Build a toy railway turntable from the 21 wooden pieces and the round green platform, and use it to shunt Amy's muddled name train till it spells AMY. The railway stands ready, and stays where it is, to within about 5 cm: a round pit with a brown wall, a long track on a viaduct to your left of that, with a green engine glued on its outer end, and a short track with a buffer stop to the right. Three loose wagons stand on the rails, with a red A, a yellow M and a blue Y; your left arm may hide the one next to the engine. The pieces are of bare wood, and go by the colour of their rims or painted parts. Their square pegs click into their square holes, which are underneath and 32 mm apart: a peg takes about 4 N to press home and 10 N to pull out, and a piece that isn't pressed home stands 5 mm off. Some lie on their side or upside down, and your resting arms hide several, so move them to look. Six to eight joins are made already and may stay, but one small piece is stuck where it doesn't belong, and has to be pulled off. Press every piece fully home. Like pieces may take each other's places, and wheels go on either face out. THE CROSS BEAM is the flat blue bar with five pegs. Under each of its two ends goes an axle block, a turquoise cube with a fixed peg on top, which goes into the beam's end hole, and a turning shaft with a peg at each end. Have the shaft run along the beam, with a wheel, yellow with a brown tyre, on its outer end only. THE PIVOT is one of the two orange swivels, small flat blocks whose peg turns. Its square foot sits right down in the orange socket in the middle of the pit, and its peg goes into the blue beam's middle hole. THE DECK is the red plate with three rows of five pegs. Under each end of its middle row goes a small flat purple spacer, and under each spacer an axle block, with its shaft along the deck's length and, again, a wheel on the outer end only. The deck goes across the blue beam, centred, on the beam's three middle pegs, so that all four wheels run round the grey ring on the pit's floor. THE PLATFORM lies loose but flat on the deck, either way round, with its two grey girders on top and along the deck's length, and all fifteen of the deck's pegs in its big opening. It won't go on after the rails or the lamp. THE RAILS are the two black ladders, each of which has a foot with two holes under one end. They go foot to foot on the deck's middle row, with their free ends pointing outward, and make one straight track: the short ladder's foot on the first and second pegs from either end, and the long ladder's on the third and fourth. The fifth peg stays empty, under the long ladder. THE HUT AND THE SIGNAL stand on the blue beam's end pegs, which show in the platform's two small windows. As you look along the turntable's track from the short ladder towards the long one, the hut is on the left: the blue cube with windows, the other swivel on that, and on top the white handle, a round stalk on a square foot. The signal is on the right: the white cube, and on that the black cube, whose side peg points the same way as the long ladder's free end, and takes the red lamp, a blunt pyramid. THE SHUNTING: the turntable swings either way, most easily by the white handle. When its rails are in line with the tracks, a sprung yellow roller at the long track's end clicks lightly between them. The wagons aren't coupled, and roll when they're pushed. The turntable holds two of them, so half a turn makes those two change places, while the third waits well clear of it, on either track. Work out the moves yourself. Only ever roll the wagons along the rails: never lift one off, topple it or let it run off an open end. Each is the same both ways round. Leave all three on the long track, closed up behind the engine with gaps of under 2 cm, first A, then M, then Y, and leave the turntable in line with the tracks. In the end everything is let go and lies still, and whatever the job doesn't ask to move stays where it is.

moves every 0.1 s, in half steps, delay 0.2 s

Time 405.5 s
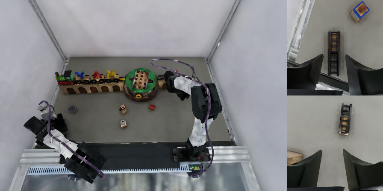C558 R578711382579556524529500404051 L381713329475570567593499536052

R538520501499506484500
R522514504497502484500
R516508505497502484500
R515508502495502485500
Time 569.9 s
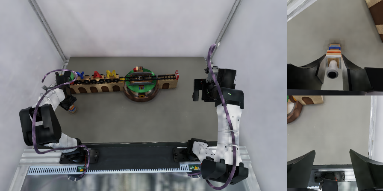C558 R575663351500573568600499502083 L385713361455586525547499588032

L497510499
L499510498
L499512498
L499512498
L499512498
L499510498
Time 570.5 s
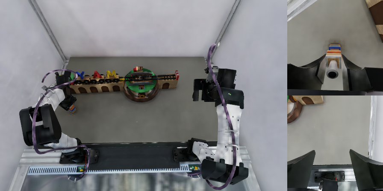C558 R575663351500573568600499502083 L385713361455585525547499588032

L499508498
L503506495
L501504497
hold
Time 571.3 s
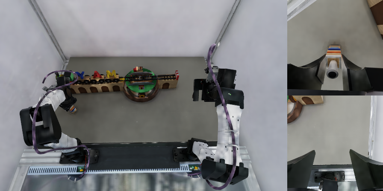C558 R575663351500573568600499502083 L385714361454585526548499588032

L519552459475498481490
L527558446472498477490
L527550446475498479490
L525550446475498479490
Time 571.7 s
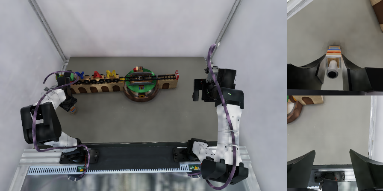C558 R575663351500573568600499502083 L385716361455586524548501588032

L526548448475498481490
L519534467483498484490
L510518484493498490490
L505508494498498492490
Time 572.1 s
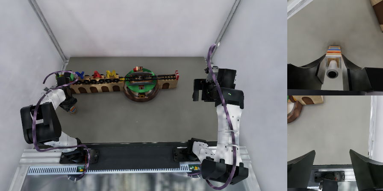C558 R575663351500573568600499502083 L385716361455586524547500588032

L501500502501496496490
L503500503502498493490
L503502503502498493490
L503502503500498494490
L503502503500498494490
L503502503500498494490
L503502503500498494490
L503502503502498493490
L503502503500498494490
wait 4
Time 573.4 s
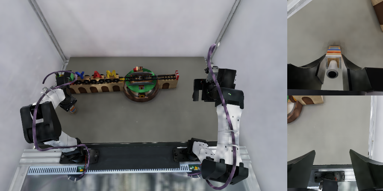C558 R575663351500573568600499502083 L385716361456587523547500588032

hold
L500500500500500500515
L499498498498500501515
L495496504501498502514
L485490507505496509500
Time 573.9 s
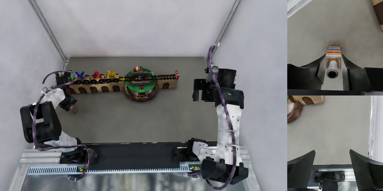C558 R575663351500573568600499502083 L386717361458588523547499588044

L480480508513494523500
L476474512522492537500
L480474504524492545500
L485472498524494549500
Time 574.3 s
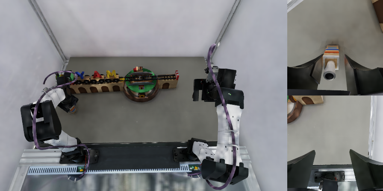C558 R575663351500573568600499502083 L385717362457587525546498589045

L484468501524494549500
L479466500523492547500
L479468498522490545500
L478468496524490543500
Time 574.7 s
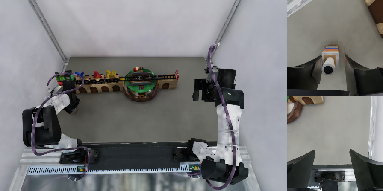C558 R575663351500573568600499502083 L387717362444577532548498588045

L482470495521492542500
L483472493520492538500
L486474494513494529500
L485476492509494522500
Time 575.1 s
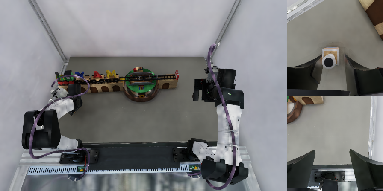C558 R575663351500573568600499502083 L388717361436567536548499588045

L484474495507494517500
L485476492507494517500
L485478492507494515500
L485478492507494515500
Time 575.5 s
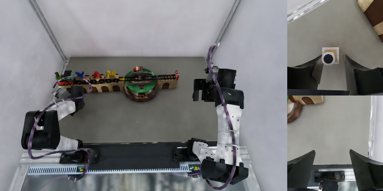C558 R575663351500573568600499502083 L388717361434565537548499588045

L485478492505494515500
L485478492505494515494
L487480492504494513494
L487486493504496511495
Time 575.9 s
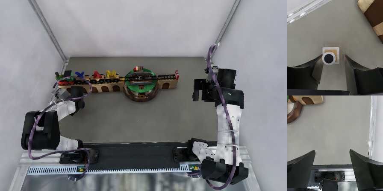C558 R575663351500573568600499502083 L387716361432563538548498588044

L490492495500496508500
L495498497
hold
L500502500498500501478
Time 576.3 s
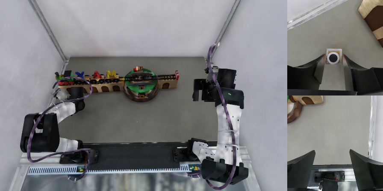C558 R575663351500573568600499502083 L386714360428559537546499589040

L501502502499502498478
L501502502499502498484
L501504502499502498487
L501504502499502498487
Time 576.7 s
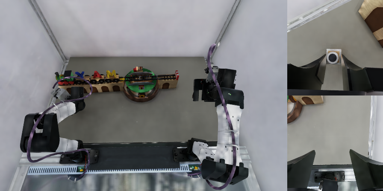C558 R575663351500573568600499502083 L386714360428558537546499589032

L501502502499502498487
hold
L502504499
L503504501
L504504501
L502504499
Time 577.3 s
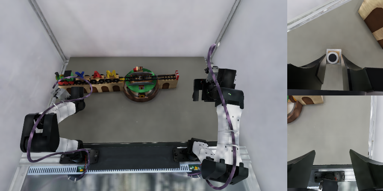C558 R575663351500573568600499502083 L386714360428558538546499589032

hold
hold
hold
hold
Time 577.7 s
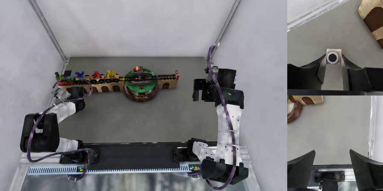C558 R575663351500573568600499502083 L386714360428558538547499588032

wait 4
R451464545524464509500 L501490491496498499490
R402428589548428519500 L499480484491498499490
R366418609565404522500 L500466481489498499490
R352418609576394522500 L500452479487500500490
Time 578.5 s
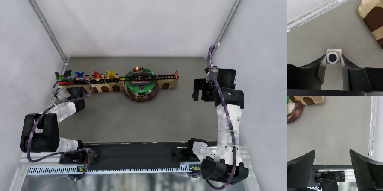C558 R571661354492569572599501510083 L386714360429559538547499588032

R355458579573396519500 L517410516490506501490
R362502547566400517500 L532374551492514502490
R391532519548422514500 L555350581497520503490
R417536503535442512500 L571352587497526503490
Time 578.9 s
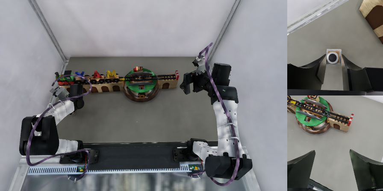C558 R552658368451546574584502554083 L388705362430561537549503587032

R451514496523466507500 L585372572489530504490
R473500494514480504500 L593382563487532504490
R484490495509488503500 L607386561487534506490
R487494493505492503500 L617392560491536505490
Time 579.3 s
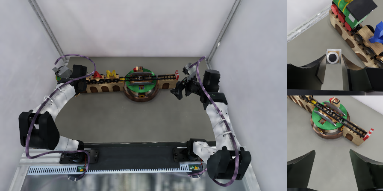C558 R544665368435537567572499570083 L400683380437560550561499579032

R489496493505492503500 L630404556492538507490
R489498493503492503500 L637414550494540506490
R489498493503492503500 L649430542495542506490
R491500492501492504500 L658442537497542505490
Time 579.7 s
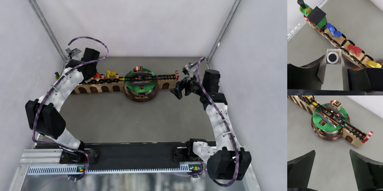C558 R543664368435536567571498570083 L422668393449559562576498565032

R491502492501494502500 L666458528499542504490
R494502494 L670470523501542504490
L673486511503540503490
L673494505505540503490
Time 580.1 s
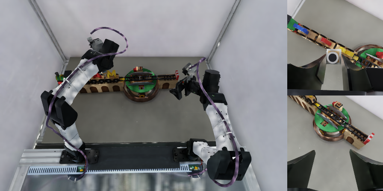C558 R542664368433534566569498572083 L449662401464559573589498545032

L675508496506538500490
L675516492510538499490
L664532483511534496490
L654542477513532494490
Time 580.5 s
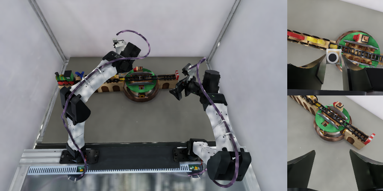C558 R542664367432534565569498573083 L476667401480559578597500525032

L616540475511524495490
L580542475509518495490
L542530487508508498490
L518518498508504498490
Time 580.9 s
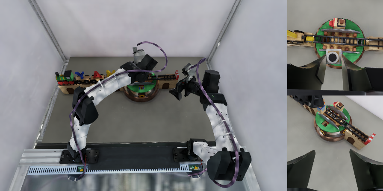C558 R542664367432534565569498573083 L496677395492558581600499510032

L508502504507500496490
L505500503506500498490
L503492501506500498490
L503484501506500498490
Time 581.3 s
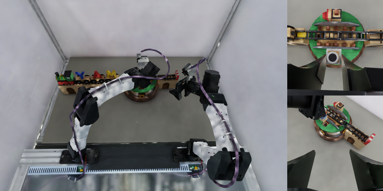C558 R542664367432534565569498573083 L497684394493559580600501508032

L503482501507500496490
L504478501507500496490
L503476501507500496490
L503470501507500496490
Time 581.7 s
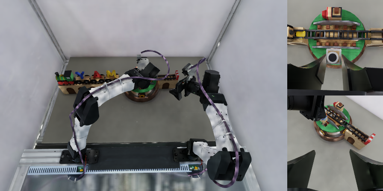C558 R542664367432534565569498573083 L497686394493559580600501508032

L503470501507500496490
L503470501505500496490
L502472499506498498490
L500474500
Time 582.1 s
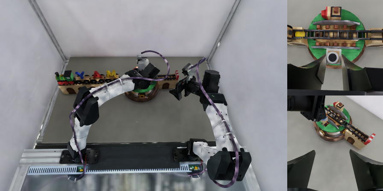C558 R542664367432534565569498573083 L498686394493559581600500508032

L500474500
L498480501
L494486502
L494498500
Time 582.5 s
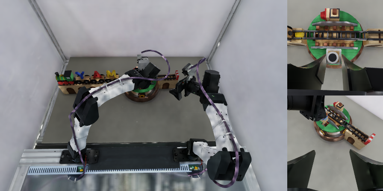C558 R542664367432534565569498573083 L499683394495557582600498507032

L493506498
L495510497
L497510499
L499508498
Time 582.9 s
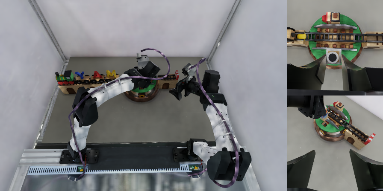C558 R542664367432534565569498573083 L498681395494556582600499509032

L500508500
L500506500
L500506500
L500506500
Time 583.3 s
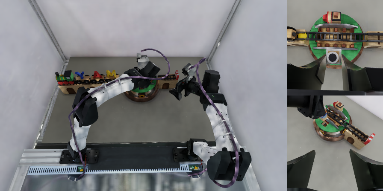C558 R542664367432534565569498572083 L498682394493557582600500509032

L502506499
L502506499
L500506500
L500506500
L500506500
L500506500
L500506500
L500506500
L502506499
L500506500
L500506500
L500504500
L500504500
L503504501
L503504501
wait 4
L502502499499502498490
L501500497
L502510499
L502520499
L504514501
L505514503
L506508505501504496490
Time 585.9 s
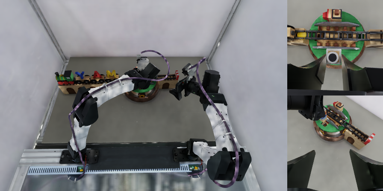C558 R542664367432534565569498572083 L497686394492558581600501509032

L506512505501504496490
L503510503
L504506505
L504506507
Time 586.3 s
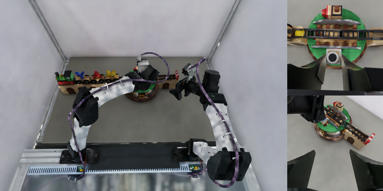C558 R542664367432534565569498572083 L497688394493558581600501508032

L502512506
L502514506
L502508506
L502500506
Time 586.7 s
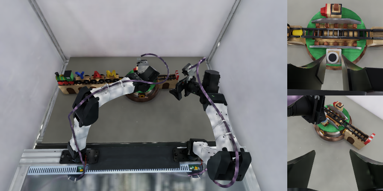C558 R542664367432534565569498572083 L498690394493557582600500508032

L502498506
L501500504
hold
L501498504
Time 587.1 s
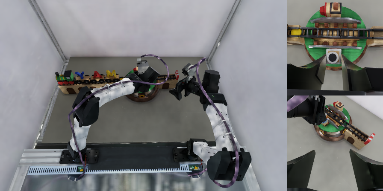C558 R542664367432534565569498572083 L498690394494557582600499508032

hold
hold
hold
L497496503
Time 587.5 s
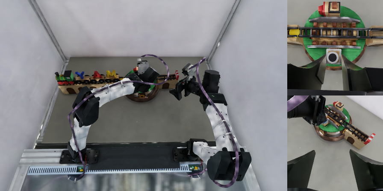C558 R542664367432534565569498572083 L499691394495558582600499507032

L497496503
L496496501
L496496501
L498496501
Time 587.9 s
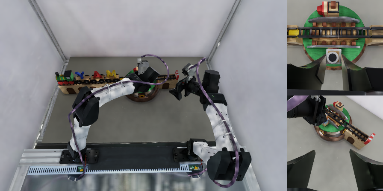C558 R542664367432534565569498572083 L499691394496558582600499506032

hold
L495498506
L493500511
L493500511
L495500506
hold
L504500499
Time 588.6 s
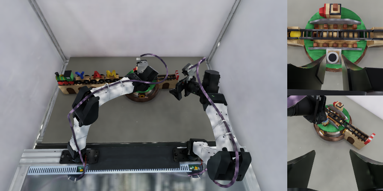C558 R542664367432534565569498572083 L497691396495557582600499507032

L504500499
L504498499
L504498499
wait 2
L505500496
L508500493
L506500494
L503500497
L503506497498498501490
L503514497
L503520497497498503490
L503526497495500506490
L506526498495500506490
L508526500495500506490
L508528500495498506490
L506526500
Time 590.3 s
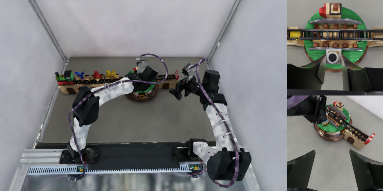C558 R542665367432534565569498572083 L497692396495558581600500507032

L506522500
L506520498
L505524496495500504490
L502532493494500506490
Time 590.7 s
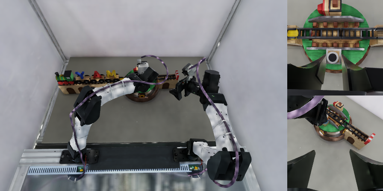C558 R542665367432534565569498572083 L498694396494559581600501507032

L501534491492500507490
L501536491492500507490
L500540487490502507490
L497546484488502508490
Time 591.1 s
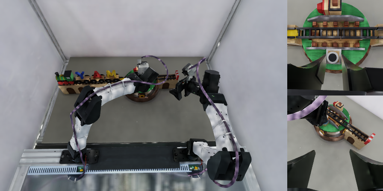C558 R542665367432534565569498572083 L498695396494559580600502507032

L497548482486502510490
L496552480485502511490
L499530490494500506490
L504508501500498500490
L504510499
L504510499
L504510499
L504510499
L504510499
L504510499
L504510499
L504510499
L504510499
L502508499
L502508499
hold
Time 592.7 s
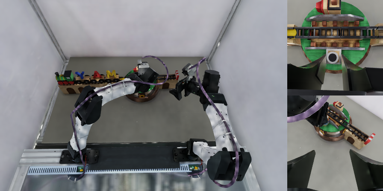C558 R542665367432534565569498572083 L498697396493560580600502507032

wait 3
L488540483491502505490
L479582467484502509490
L469616449472506517490
L458640433460508525490
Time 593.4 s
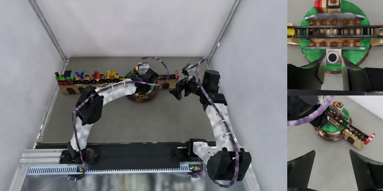C558 R542665367432534565569498572083 L498698396493559580600502507032

L460632437456510528490
L460630437456510528490
L472590458470508518490
L485550479486504509490
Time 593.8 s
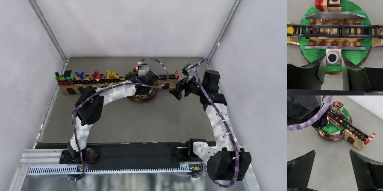C558 R542665367432534565569498572083 L498698396493558581600500509032

L491522492494502502490
L496498501503500497490
hold
hold
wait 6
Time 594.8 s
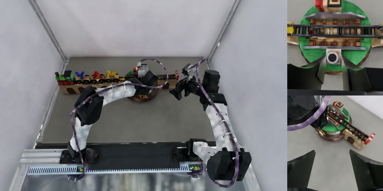C558 R542665367432534565569498572083 L498698395493556582600499509032

hold
L499498498497500503525
L499496498497500505525
L499498496495500506521
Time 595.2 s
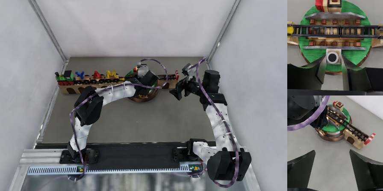C558 R542665367432534565569498572083 L498698395493556582600499509033

L494498495495498506500
L493480483495498506500
L494462473496498508500
R508504504498506501500 L496442466497498505500
